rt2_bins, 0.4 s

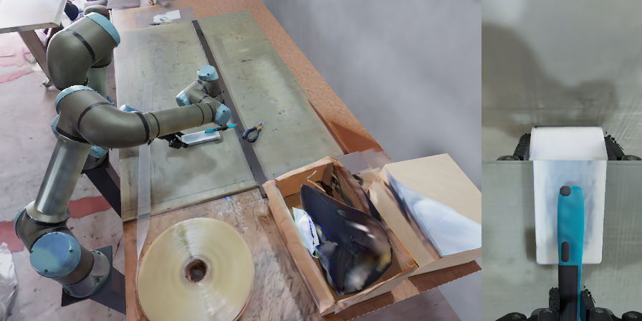R 629 225 58, 16 -1 -99, 0 100 -1, 19. L 434 226 21, 66 1 -75, 0 100 1, 61. Camera 429 -675 998, 18 58 -80, 95 -30 0

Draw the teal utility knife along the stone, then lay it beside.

0 128 128 130 129 130 128 255 128 128 128 128 128 128 197
